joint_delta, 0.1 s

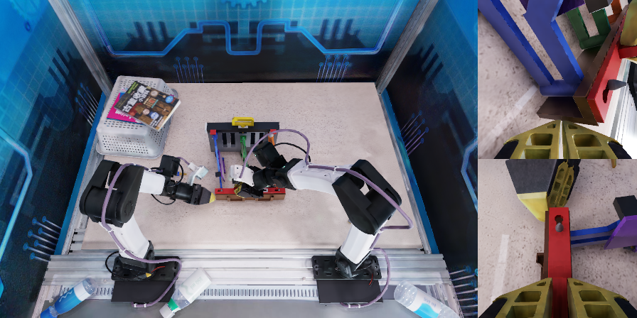R joints 41 101 52 -7 -33 -39, 241 23 72, 0 72 -69, 100 0 1, 9. L joints -11 100 31 -3 58 4, 225 113 32, -2 -86 -51, -42 -46 78, 0. Camera -151 12 970, 49 1 -87, 0 -100 -1

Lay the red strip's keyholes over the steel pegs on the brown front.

R500497498501494498519 L500502501505505497500
